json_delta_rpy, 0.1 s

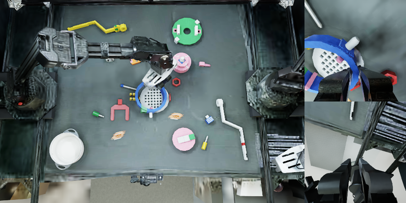R -270 -399 184, -25 7 -97, 25 -96 -13, 13. L 31 -36 33, -19 3 -98, 72 -67 -16, 7. Camera -264 -1 990, 24 0 -97, -1 -100 0

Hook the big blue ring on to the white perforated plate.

{"right": {"grip": 0.17}, "left": {"position": {"x": 0.6, "y": -2.4, "z": 0.2}, "grip": 0.00}}
